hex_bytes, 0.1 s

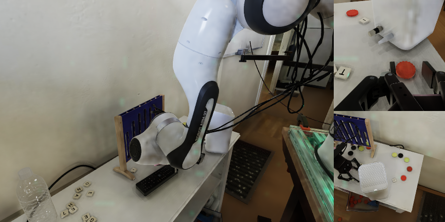R 136 490 641, 67 48 57, 65 0 -76, 43. Camera 515, 0 42 91, 100 0 0

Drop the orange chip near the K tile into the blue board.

7F47FE81B800800800845
